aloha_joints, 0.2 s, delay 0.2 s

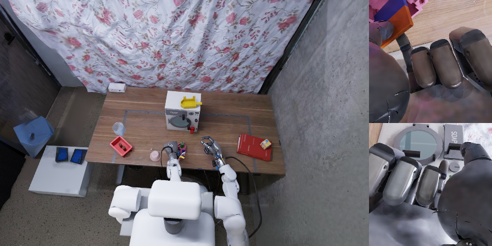R joints -88 -15 5 -121 28 -5 20, 450 -122 216, 22 96 17, -84 10 52, 27, tips -62 -143 232, -62 -180 230, -25 -141 141, -5 -144 132, 11 -151 128. L joints 68 9 47 -114 108 57 -34, 444 48 62, 22 -5 -98, 77 62 14, 3, tips -63 157 211, -65 172 215, -35 149 125, -21 153 116, -2 162 108. Camera -126 -21 1383, 52 2 -86, 7 -100 2
[1.181, 0.157, 0.827, -1.988, 1.882, 0.996, -0.594, 0.03, -0.063, 0.157, 0.211, -0.065, 0.172, 0.215, -0.035, 0.149, 0.125, -0.021, 0.153, 0.116, -0.002, 0.162, 0.108, -1.529, -0.268, 0.081, -2.104, 0.494, -0.082, 0.346, 0.29, -0.062, -0.143, 0.232, -0.062, -0.180, 0.230, -0.025, -0.141, 0.141, -0.005, -0.144, 0.132, 0.011, -0.151, 0.128]

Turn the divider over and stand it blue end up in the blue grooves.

[1.175, 0.155, 0.827, -2.023, 1.937, 0.982, -0.660, 0.00, -0.063, 0.157, 0.211, -0.065, 0.172, 0.215, -0.035, 0.149, 0.125, -0.021, 0.153, 0.116, -0.002, 0.162, 0.108, -1.529, -0.268, 0.081, -2.104, 0.494, -0.082, 0.346, 0.27, -0.062, -0.143, 0.232, -0.062, -0.180, 0.230, -0.025, -0.141, 0.141, -0.005, -0.144, 0.132, 0.011, -0.151, 0.128]
